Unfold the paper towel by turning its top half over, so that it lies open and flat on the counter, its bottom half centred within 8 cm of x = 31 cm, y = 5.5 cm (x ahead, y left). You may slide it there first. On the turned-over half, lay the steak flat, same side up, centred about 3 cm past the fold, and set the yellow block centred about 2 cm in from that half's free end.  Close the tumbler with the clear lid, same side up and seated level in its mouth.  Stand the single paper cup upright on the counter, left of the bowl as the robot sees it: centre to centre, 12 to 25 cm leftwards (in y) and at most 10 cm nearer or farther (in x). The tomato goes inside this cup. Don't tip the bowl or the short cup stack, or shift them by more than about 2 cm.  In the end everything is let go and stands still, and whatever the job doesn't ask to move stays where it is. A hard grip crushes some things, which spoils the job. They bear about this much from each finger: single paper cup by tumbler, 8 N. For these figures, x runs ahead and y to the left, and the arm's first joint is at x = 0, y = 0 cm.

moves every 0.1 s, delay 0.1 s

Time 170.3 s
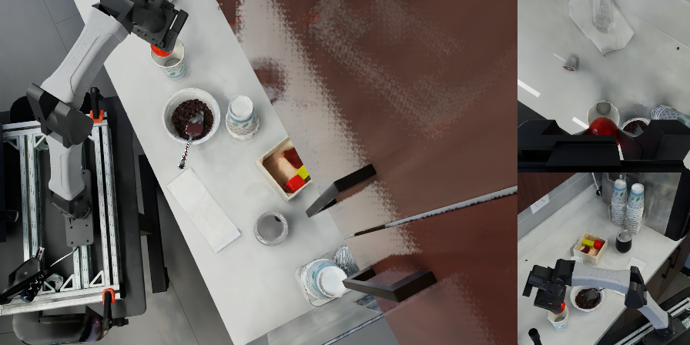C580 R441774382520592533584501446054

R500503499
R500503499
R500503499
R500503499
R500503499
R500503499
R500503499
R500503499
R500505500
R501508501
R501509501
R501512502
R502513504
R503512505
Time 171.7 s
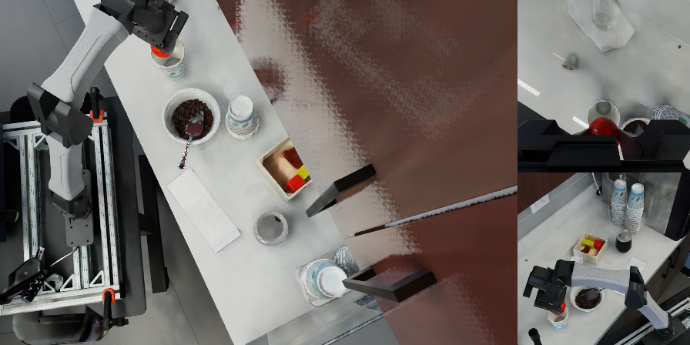C580 R441776382519593532584501446054

R503512506
R503514506
R503514505
R502513505
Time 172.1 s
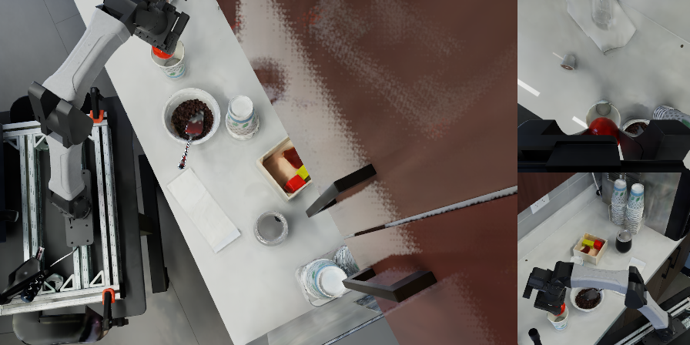C580 R441778382519593532584501446054

R503513505
R502513504
R502513504
R502512504
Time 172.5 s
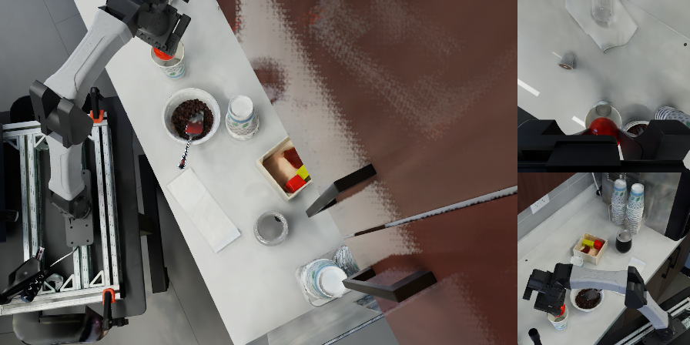C580 R441781383519593531584501446054

R502510504
R502509504
R502509504
R501509503
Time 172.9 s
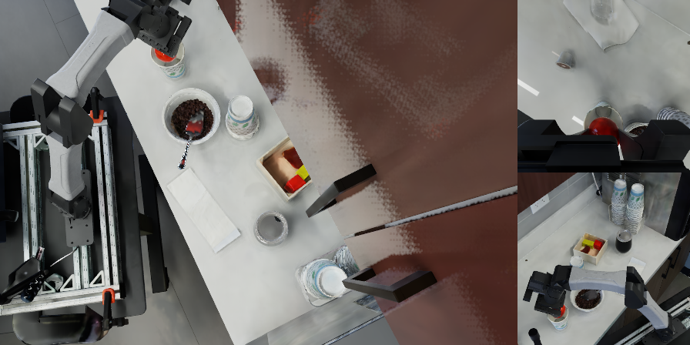C580 R441784383518593531584501446054

R501509502
R501507502
R501504503
R501503503
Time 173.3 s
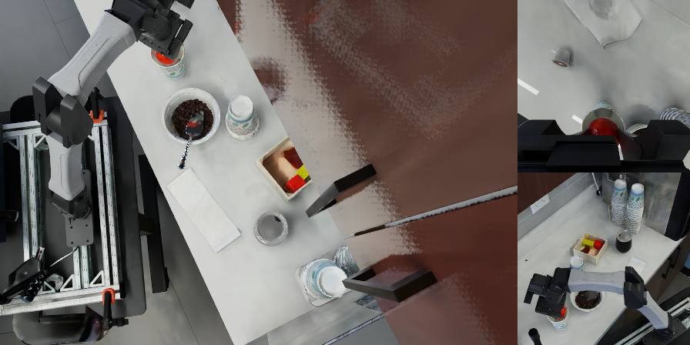C580 R441788383518594530584501446054

R501503503503500499500
R501502503
R501501502503500499500
R501500503503500498500
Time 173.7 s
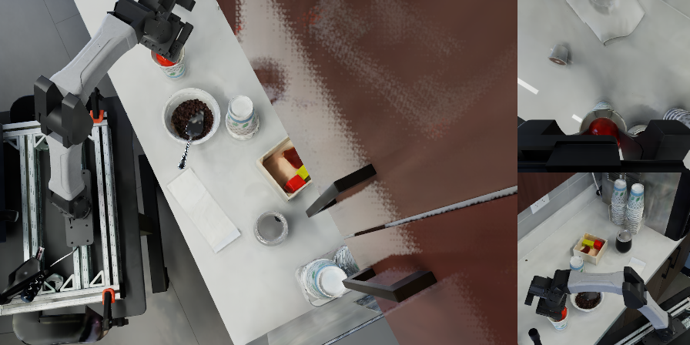C580 R441790383517594529584501446054

R501500502503500498500
R501497502503500498500
R501493503503500498500
R502491503504500498500
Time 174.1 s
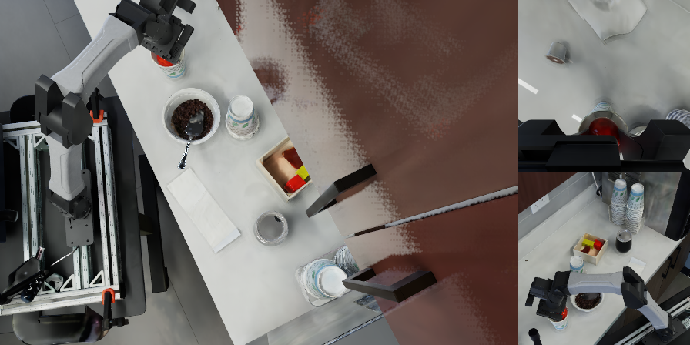C580 R441792383517594529584501446054

R501491503504500498500
R501493503503500498500
R501496502
hold
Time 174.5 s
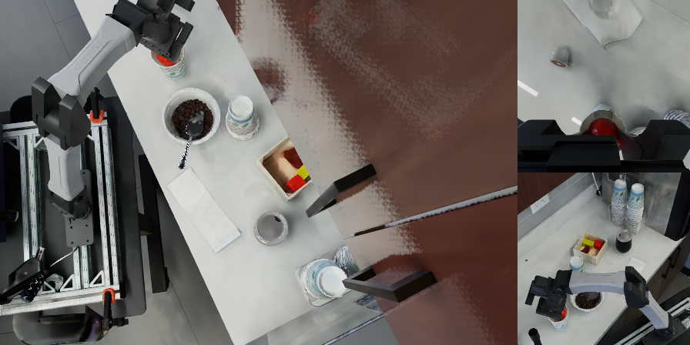C580 R442789383519593532584501446054

R499503500
R499503499
R499503499
R499503499
R499502500
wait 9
R500501499500500501514
R500501499500500501509
R500500499500500501505
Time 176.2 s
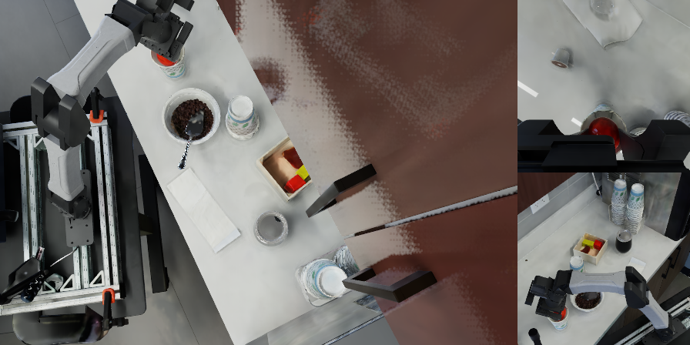C580 R441790383519593532584501446064

hold
hold
hold
R500491499
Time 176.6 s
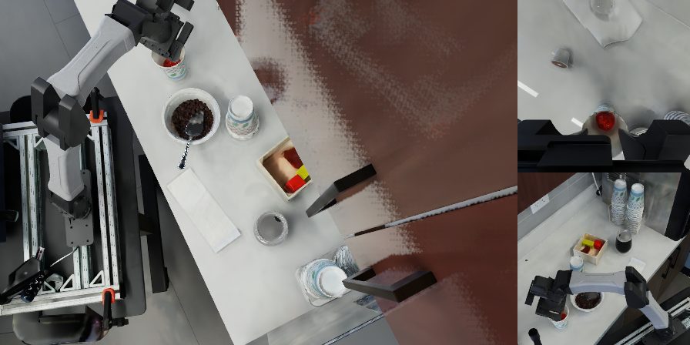C580 R441790383519593532584501446061

R499481499
R500470499
R500463499
R500468491498501501500
R498477482496501502500
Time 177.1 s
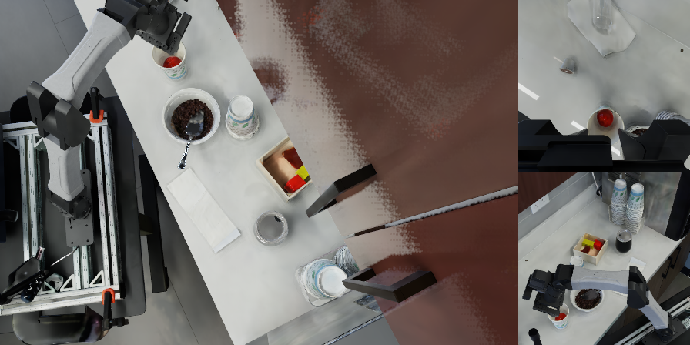C580 R442776385522590537585501447061

R499491467494502502500
R501495457495503501500
R508493438497505498500
R515486426501507495500
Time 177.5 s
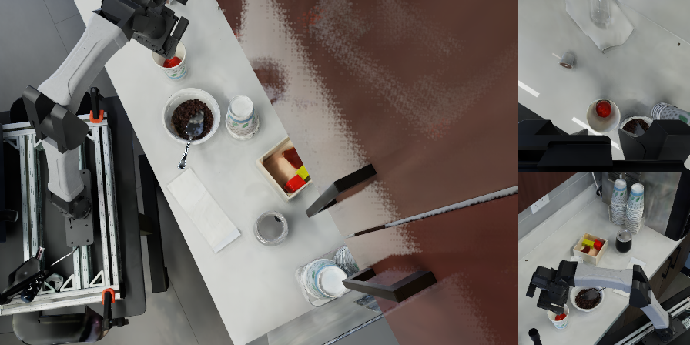C580 R441778370519594528582500443061

R523482424505507491500
R528482429507506488500
R536488437507505488500
R542494442505504488500
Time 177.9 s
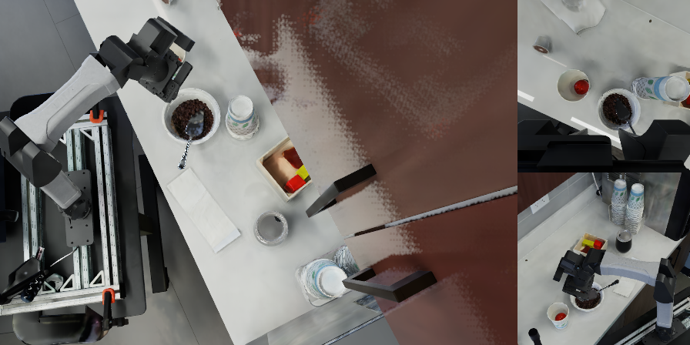C580 R446774347528592528576497435061

R553500447504503489500
R559503450503502489500
R567505457503501489500
R572507463503500490500
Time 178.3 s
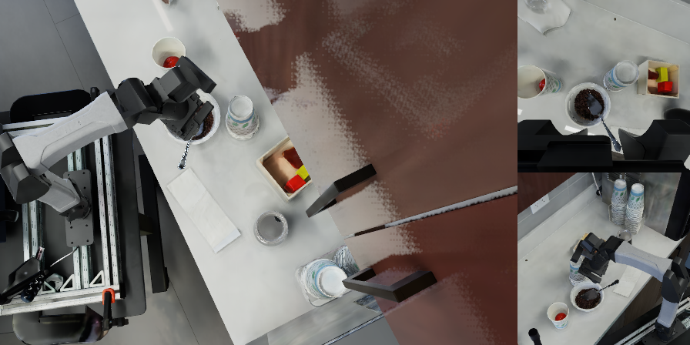C580 R463775327539589525568491427061

R578513471502499491500
R584515477501499491500
R588510480502500490500
R589506480502500488500
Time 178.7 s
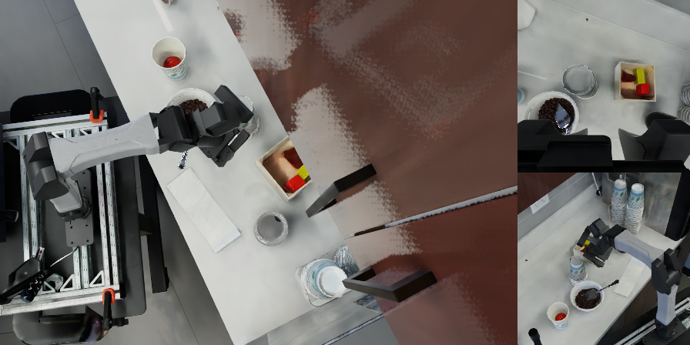C580 R485782316543588522564488424061

R588505479501501489500
R584508477501501490500
R571512482501501492500
R557517486500500494500
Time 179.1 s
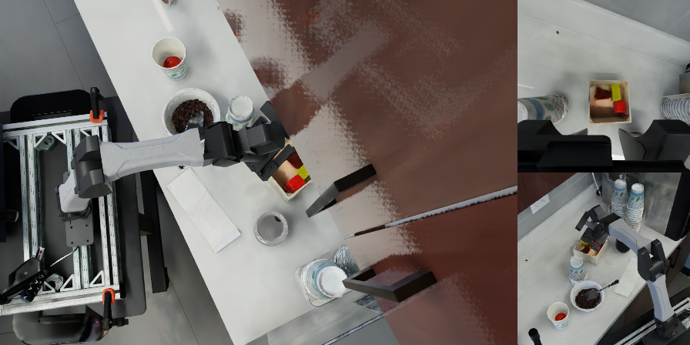C580 R511785308552583520559482421061

R540522494500499497500
R531525501501498497500
R519519502
R513511501501498498500
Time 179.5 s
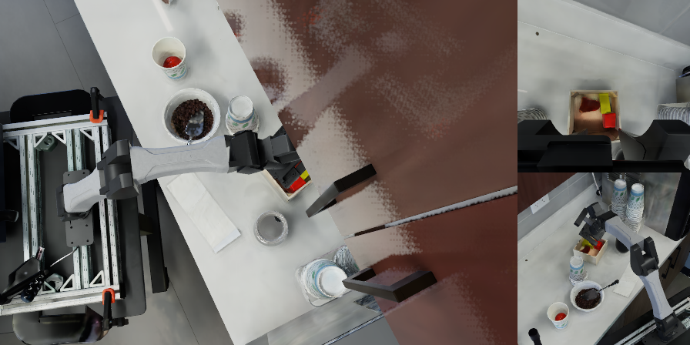C580 R520792307553583519558481421061

R511504501501498497500
R510503500501498498500
R509503500
R508503500
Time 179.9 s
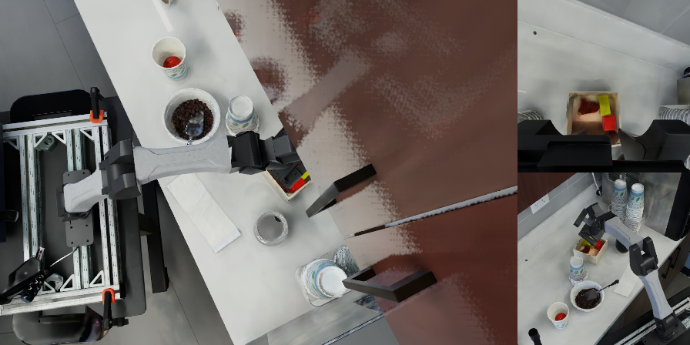C580 R521792307554582519558481421061

R507503500
R505502499
R504500499
R502498498
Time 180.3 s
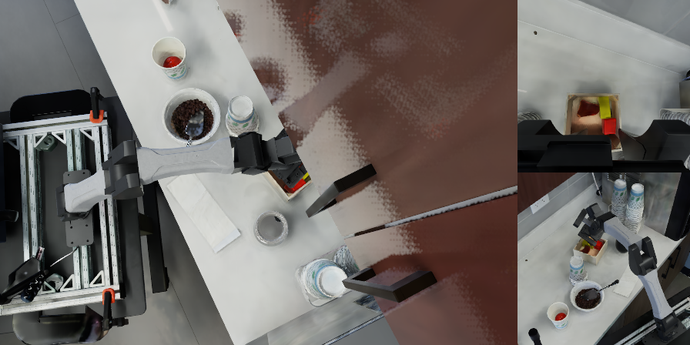C580 R522794308554582521560481422061

R501498499
hold
hold
hold
R505504503500500499480
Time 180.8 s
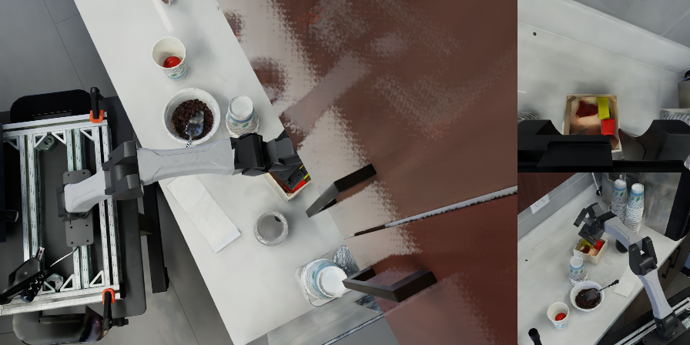C580 R523793307554581521559481422061

R510509506500500498480
R516515510501500497488
R519520513501500497509
R519522512
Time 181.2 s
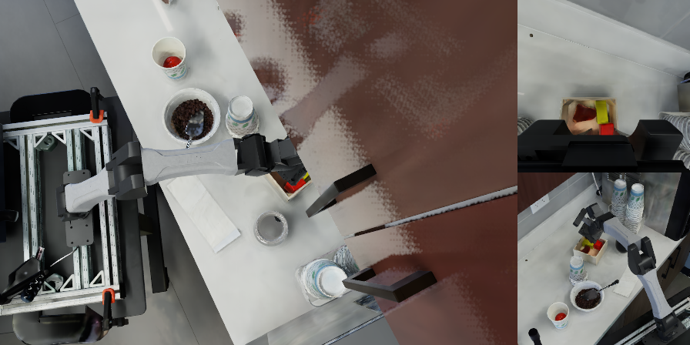C580 R528798308556580521559479422042

R519520512501501497500
R516515508500500498500
R512511504
R508505503
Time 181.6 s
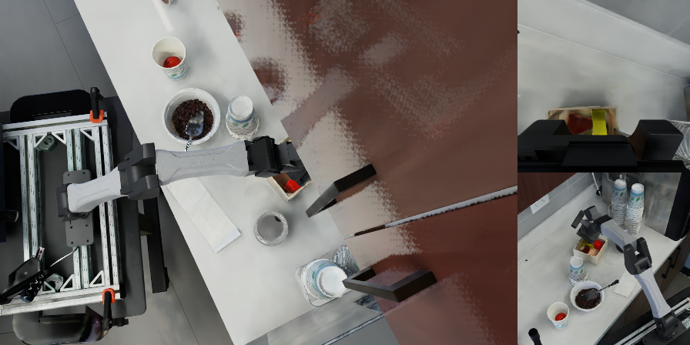C580 R533803309558579522558479422042

R502503503
R499502503
R499503503
R498503503
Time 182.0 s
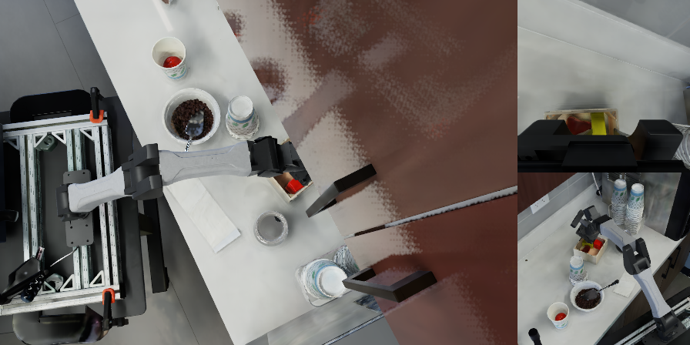C580 R534803309558578522558478422042

R499502503
R499503502
R499503502
R498503502
R498502501
R498501501
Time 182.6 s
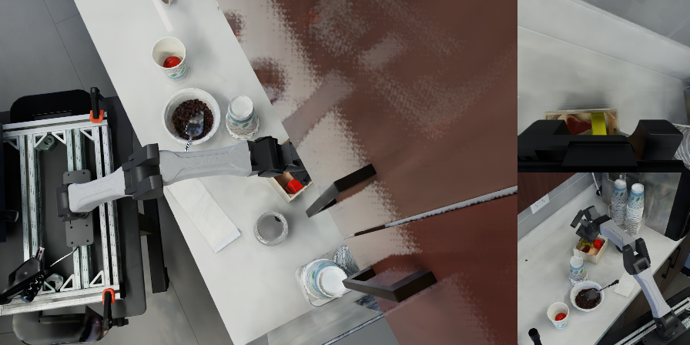C580 R534803309558578522558478422042

R498501501
R498501501
R498501501
hold
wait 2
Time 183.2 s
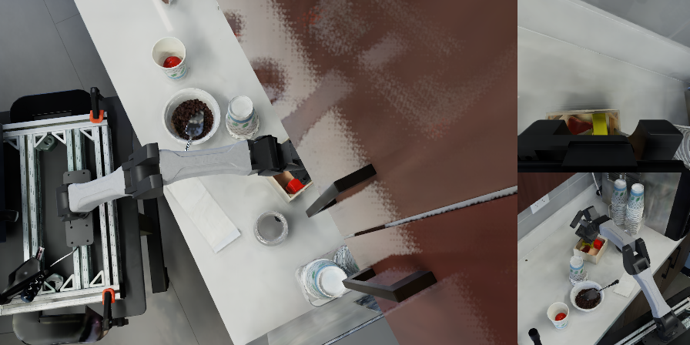C580 R533803310558578522559478422042

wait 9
R500502500500501501500
R500505499
R500506500500501502500
R499508500
R499511499500501503500
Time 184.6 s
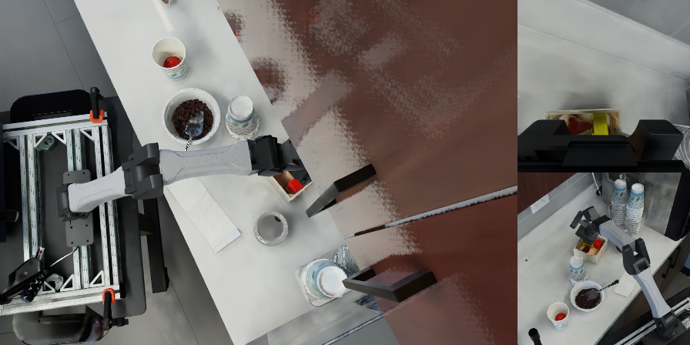C580 R533804310557579522559479422042

R499511499500501503500
R499514500500501504500
R499514500500501504500
R500510500500501503500
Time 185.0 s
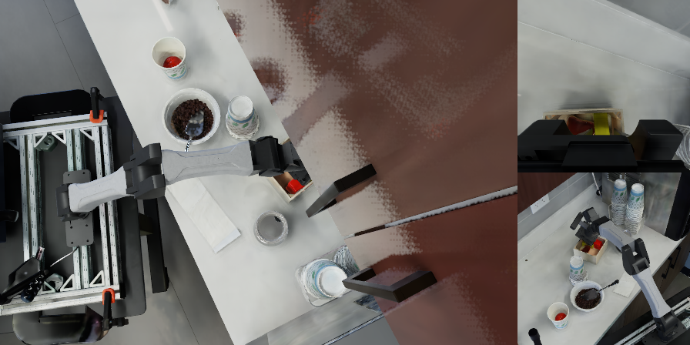C580 R533807310556580522559480422042

R500504500
hold
R502498500
R501498500
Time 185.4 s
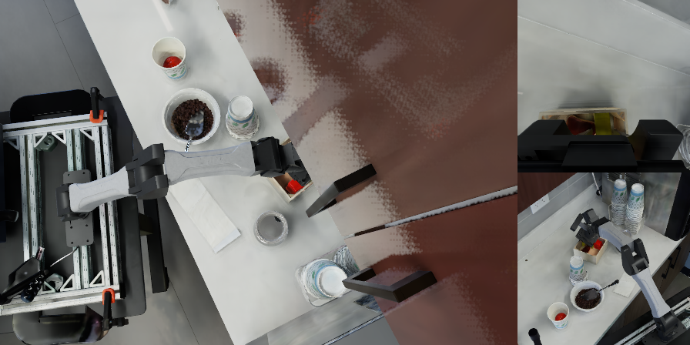C580 R532809310555581521560480422042

hold
hold
hold
R499502499
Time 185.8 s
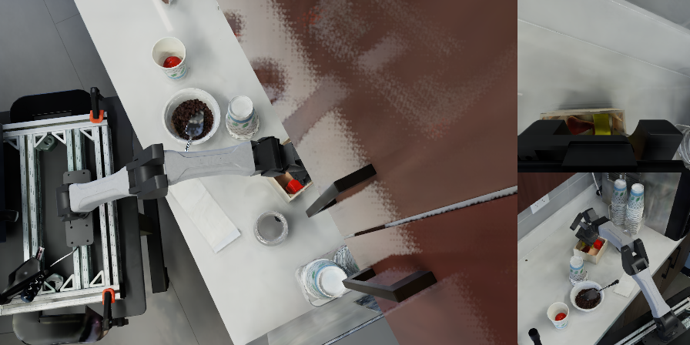C580 R533808310555581522559480422042

R499503499
R499502499
hold
hold
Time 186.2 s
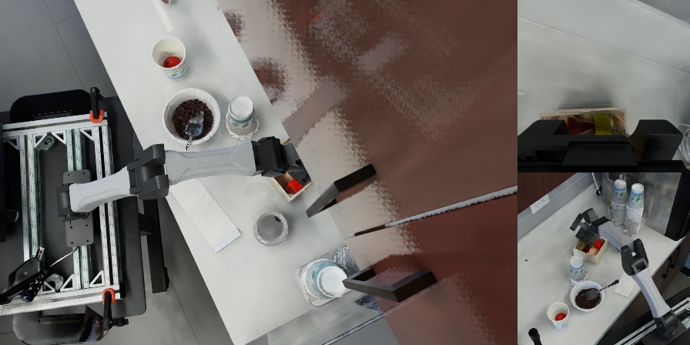C580 R532809310554581521559481422042

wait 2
R501499500500500499495
R501499500500500499495
R501499500500500499490
R501499500500500499490
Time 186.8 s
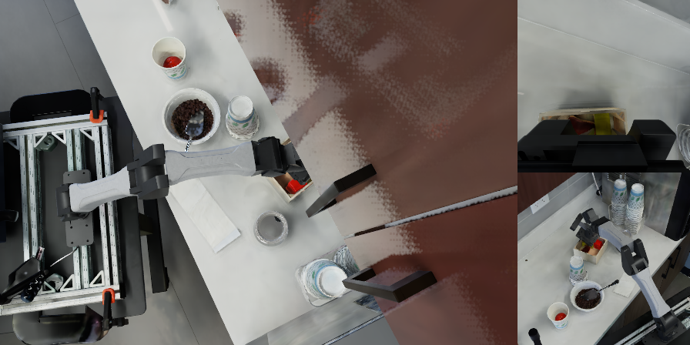C580 R532809310554581521559481422034

R501499500500500499495
R501499500500500499490
R501499500500500499495
R500499500500500500495
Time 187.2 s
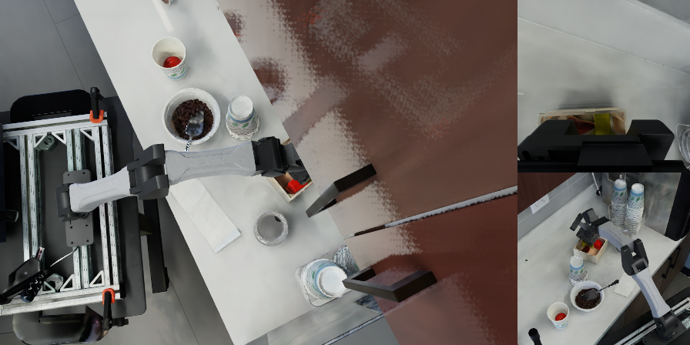C580 R533809310554581521559481422030

R500499500500500500495
R500499500500500500505
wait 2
R500490500501500498500
R500481500501500497500
R500468500501500494500
R500455501501500492500
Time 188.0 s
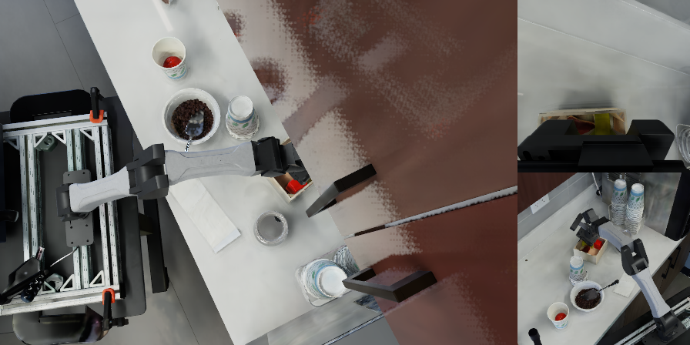C580 R532809310554581521559481422030

R501439501502500489500
R505425501503500485500
R504420501503500485500
R501423501503500486500
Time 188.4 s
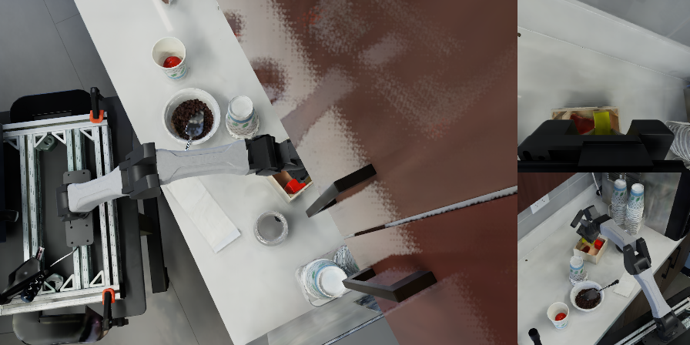C580 R532794310561576522557477421030

R489437499502500492500
R476448497501500498500
R455459491499500505500
R438467487498500511500
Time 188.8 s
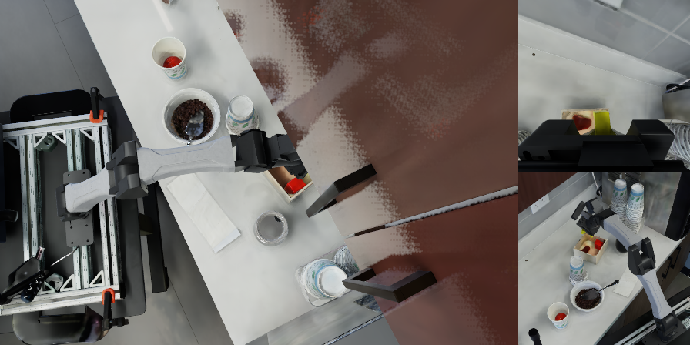C580 R529782309564573523556475421030

R424478477498500513500
R420483469498500511500
R419491462499500507500
R426493454
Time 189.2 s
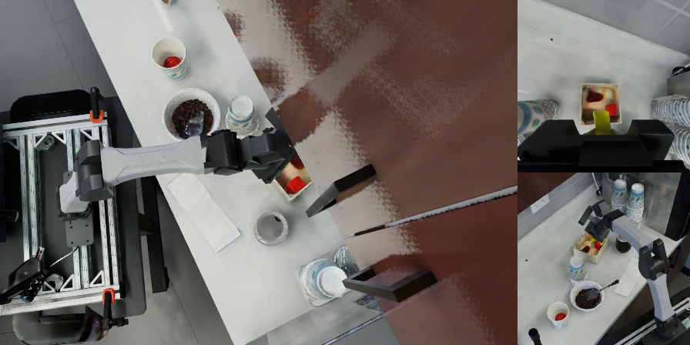C580 R503781302552583520558482421030

R435495450500498498500
R446494451500496494500
R463494454501495492500
R474496456501494492500
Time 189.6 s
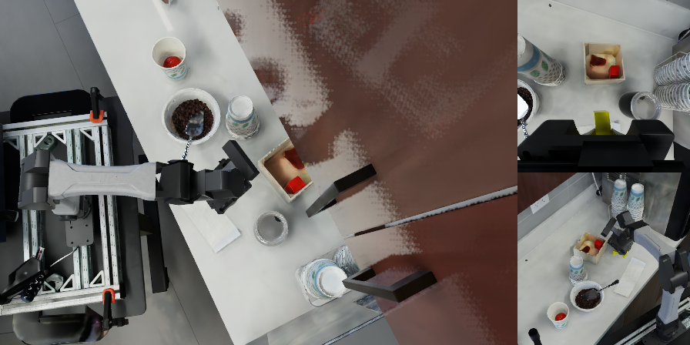C580 R479784284549586517555484418030

R493499457501493491500
R504503457500492491500
R513509463499492489500
R518516469499492488500
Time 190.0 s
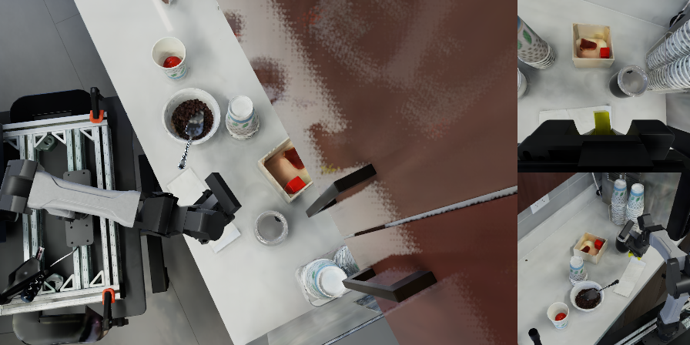C580 R476786268553583516554482418030

R519527482498492487500
R521533491497493486500
R518530497498494489500
R518521498499495491500
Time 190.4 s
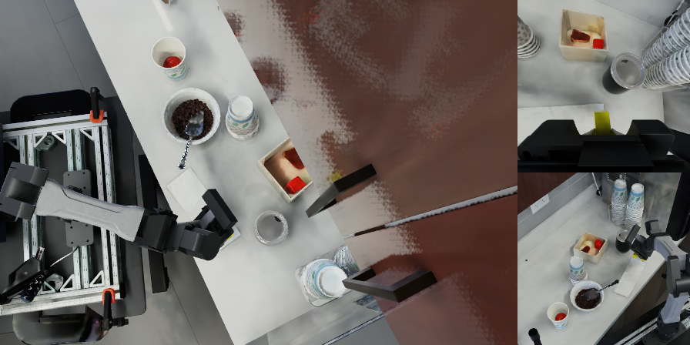C580 R476799264557581517555478419030

R516512499500495494500
R512510500501496497500
R507508500501496498500
R505506501501496499500
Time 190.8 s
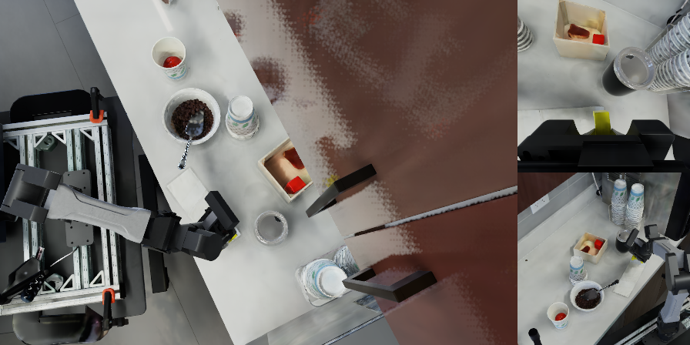C580 R479802264558579517555477420030

R504502501501496498500
R504501501501497498500
R504501501501497498500
R504502501501497499500
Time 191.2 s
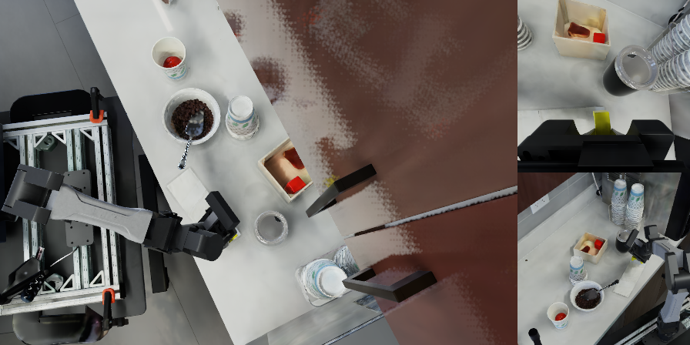C580 R479803264559579518556476421030

R503502500501497499500
R502501500
R502499499
R502498499
